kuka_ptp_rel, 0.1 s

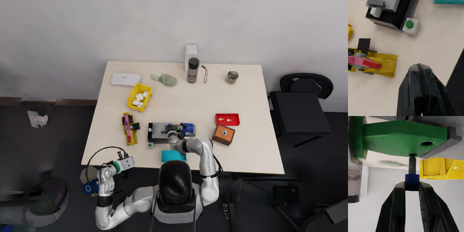R joints -128 -19 132 -8 -24 31 38, 374 27 107, 79 15 -59, -21 98 -3, 14. L joints 30 59 56 -37 -21 16 -71, 190 235 133, 53 -46 -72, -85 -31 -42, 0. Camera 2 0 1058, 41 0 -91, -4 -100 -2

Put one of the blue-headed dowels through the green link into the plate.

R: PTP_REL {A1 0.31, A2 0.13, A3 0.05, A4 0.24, A5 -0.13, A6 0.08, A7 -0.04}
R: GRIP(0.0)
